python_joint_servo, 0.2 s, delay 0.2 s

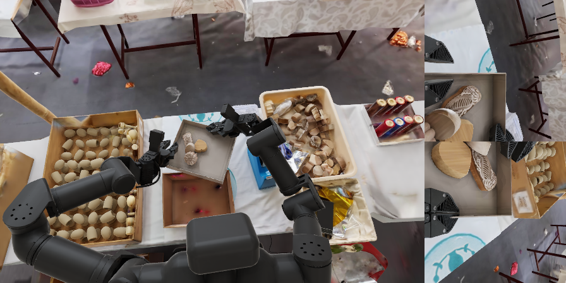R joints -42 -18 29 -92 2 52 61, 579 10 169, 26 74 -62, 94 -34 -1, 2. L joints 65 115 49 -127 110 11 37, 501 175 186, 69 -26 -68, -34 -94 1, 25. Camera 56 3 1185, 41 0 -91, -4 -100 -2
right.servo_j([-0.726, -0.312, 0.512, -1.612, 0.032, 0.909, 1.068])
right.gripper.move(0.002)
left.servo_j([1.137, 2.013, 0.851, -2.224, 1.913, 0.196, 0.647])
left.gripper.move(0.025)

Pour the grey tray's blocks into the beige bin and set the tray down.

right.servo_j([-0.727, -0.311, 0.505, -1.616, 0.029, 0.908, 1.069])
right.gripper.move(0.000)
left.servo_j([1.040, 1.943, 0.887, -2.283, 1.997, 0.318, 0.677])
left.gripper.move(0.038)
